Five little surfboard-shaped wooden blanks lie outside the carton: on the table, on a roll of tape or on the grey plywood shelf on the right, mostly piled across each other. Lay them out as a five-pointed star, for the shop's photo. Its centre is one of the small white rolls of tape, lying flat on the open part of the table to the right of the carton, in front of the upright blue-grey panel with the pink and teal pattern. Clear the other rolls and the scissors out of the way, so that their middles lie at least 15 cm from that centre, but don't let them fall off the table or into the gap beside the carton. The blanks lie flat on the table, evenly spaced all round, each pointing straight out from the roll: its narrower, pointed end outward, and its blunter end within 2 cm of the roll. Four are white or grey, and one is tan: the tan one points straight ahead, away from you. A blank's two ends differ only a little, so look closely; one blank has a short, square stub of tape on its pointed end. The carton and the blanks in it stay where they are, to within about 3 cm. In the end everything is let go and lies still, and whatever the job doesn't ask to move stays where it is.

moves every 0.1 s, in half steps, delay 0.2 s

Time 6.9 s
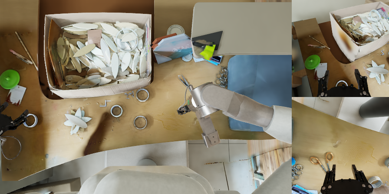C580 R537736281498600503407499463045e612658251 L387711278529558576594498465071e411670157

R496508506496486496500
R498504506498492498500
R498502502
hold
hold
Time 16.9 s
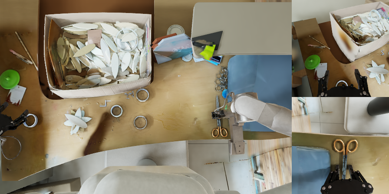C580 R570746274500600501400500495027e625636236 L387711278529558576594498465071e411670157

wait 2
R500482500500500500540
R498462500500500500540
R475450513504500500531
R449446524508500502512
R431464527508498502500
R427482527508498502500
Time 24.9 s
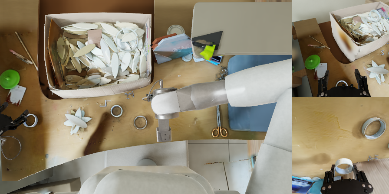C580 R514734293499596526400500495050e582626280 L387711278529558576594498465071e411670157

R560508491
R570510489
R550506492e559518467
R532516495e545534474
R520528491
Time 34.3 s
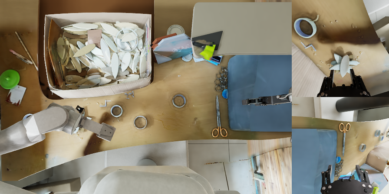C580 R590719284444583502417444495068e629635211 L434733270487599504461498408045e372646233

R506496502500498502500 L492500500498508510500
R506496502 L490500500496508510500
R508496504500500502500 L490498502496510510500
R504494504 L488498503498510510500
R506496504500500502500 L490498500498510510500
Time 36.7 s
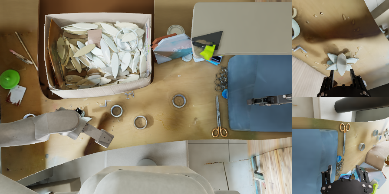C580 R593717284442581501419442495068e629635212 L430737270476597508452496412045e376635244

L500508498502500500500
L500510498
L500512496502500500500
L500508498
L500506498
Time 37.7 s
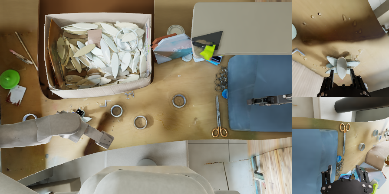C580 R593717284442581501419442495068e629635212 L430740270477597511451498413045e376637245

L500508498
L502506498
L500506498
L500500500
hold
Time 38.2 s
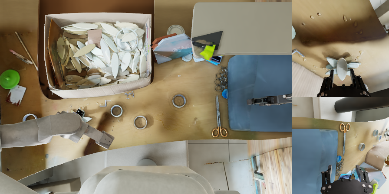C580 R593717284442581501419442495068e629635212 L430741270477597511452498412045e376637246

L500498500
hold
L500500500500500500472
L500500498500500500472
L500500498500500500481
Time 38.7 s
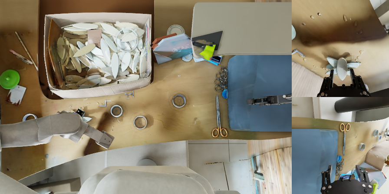C580 R593717284442581501419442495068e629635212 L430741270477597511451498413036e376637246

L500500498500500500489
L498500500500500500489
L498500500500500500489
L500494500
L500486500
L500472500498500500490
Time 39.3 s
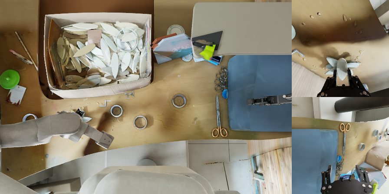C580 R593717284442581501419442495068e629635212 L429741270477597511452498413028e376636245

L500462502496498500490
L502472506
L502488508
hold
hold
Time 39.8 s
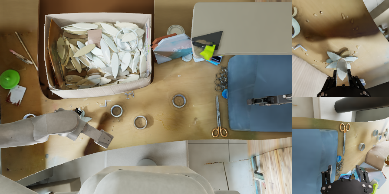C580 R593717284442581501419442495068e629635212 L429736270476597509452496412028e376634244

hold
L514486503494510498490
L526474505488518499490
L545462518492526496490
L557456521494530494490
L569450523496534494490e534454550
L575446525498538492490e540446552
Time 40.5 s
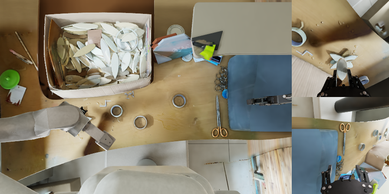C580 R593717284442581501419442495068e629635212 L437729270480598504438490422028e379630249

L573444529504540492490
L573446527506538492490
L575446521504540492490
L575446521502540492490e544448534
L575446525502538494490e550442534
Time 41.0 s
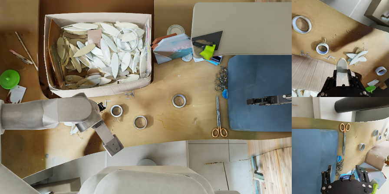C580 R593717284442581501419442495068e629635212 L456716274489599508415495447028e387621259

L573444529504538496490
L557460519502528496490
L539476514502518496490
L528486509500514498490e528458507
L528486509500514498490e532448505
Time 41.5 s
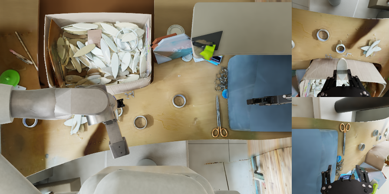C580 R593717284442581501419442495068e629635212 L471706278496599510404499472028e396612265

L523484515502514500490
L521488511502512498490
L524496509502512498490e526472505
L528502509502514498490e534468506
L527502511502516500490
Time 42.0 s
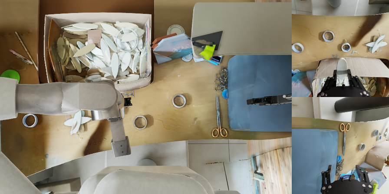C580 R593717284442581501419442495068e629635212 L478703279500600510401501483028e402606266

L528504509500514498490
L530504509500514498490
L522504505500510498490e524484505
L522508505500510498490e526484505
L520510507502512500490
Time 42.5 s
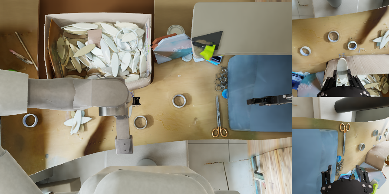C580 R593717284442581501419442495068e629635212 L484704281502600510400503495028e408602269

L526512507502514498490
L528514505500514498490
L528514507500514498490
L524512505500512498490
L524512503502512498490
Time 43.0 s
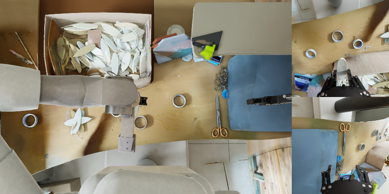C580 R593717284442581501419442495068e629635212 L490706283505599510400504507028e414602271

L526514505502512498490
L528516505500514498490
L530514505500514498490
L530514505500514496490
L526512505502512496490
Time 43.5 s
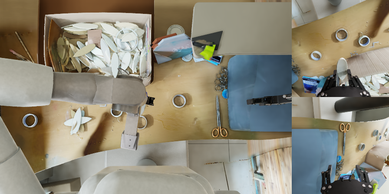C580 R593717284442581501419442495068e629635212 L496709284507599511402505518028e419604274

L524514505502510498490
L526514503500512500490
L528516503500514498490
L528514505502514498490e515522513
L528514505502514498490
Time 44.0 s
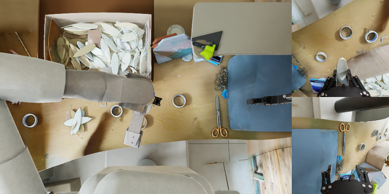C580 R593717284442581501419442495068e629635212 L502712286511599511405507529028e423606277

L526514503500512498490
L526514503500512498490
L526514503502512498490
L528514503502514498490
L528514503502514498490
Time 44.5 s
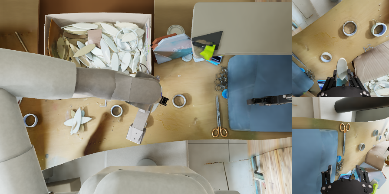C580 R593717284442581501419442495068e629635212 L509715287513598511409508540028e427610279

L528516505502514498490
L524514503500512498490e510528510
L524514503500510498490e508530510
L528514503502512496490
L530514503502514498490
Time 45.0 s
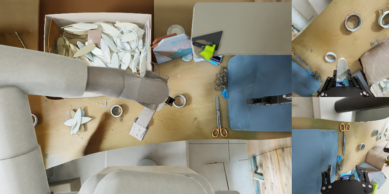C580 R593717284442581501419442495068e629635212 L515718288516598511414508550028e432614281

L528516503502514498490
L528516505502514498490e514532507
L522514503502510498490e508534508
L526512501500510498490
L528514501502512498490
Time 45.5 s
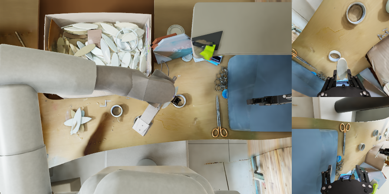C580 R593717284442581501419442495068e629635212 L521721290519597512420509560028e435619282

L530514503502514498490
L528516503502514498490e512538505
L528516505504514498490e510544506
L526514499500510498490
L526512499500510498490
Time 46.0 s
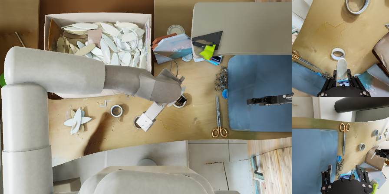C580 R593717284442581501419442495068e629635212 L527724292522597512428507569028e439625283

L528512503502512498490
L530514503504514498490e512536501
L528516503504514498490e510542502
L530516499500512496490
L526512499500510496490
